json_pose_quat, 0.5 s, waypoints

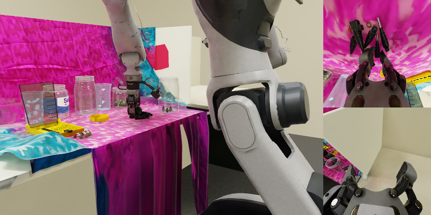R 351 -452 340, 89 37 -28, 37 -93 -3, 121. L 371 130 16, 0 0 -100, -49 87 0, 13. Camera -429 1017 274, 58 -79 -19, -81 -59 0
{"right": {"position": [0.351, -0.452, 0.340], "rotation": [0.126, -0.786, -0.142, -0.588], "gripper": 0.121}, "left": {"position": [0.371, 0.130, 0.016], "rotation": [0.003, -0.251, 0.968, 0.002], "gripper": 0.013}}

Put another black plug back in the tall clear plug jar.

{"left": {"position": [0.369, 0.129, 0.041], "rotation": [-0.002, -0.252, 0.968, 0.000], "gripper": 0.000}}
